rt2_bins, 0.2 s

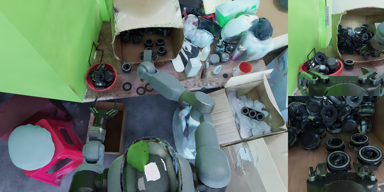R 760 -64 37, 75 -13 -65, -16 -99 0, 69. L 421 198 156, 96 -17 -24, -18 -98 0, 103. Camera 33 9 1257, 33 -1 -94, -7 -100 -1

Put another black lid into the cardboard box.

0 105 129 152 128 129 128 73 128 128 128 128 128 128 0
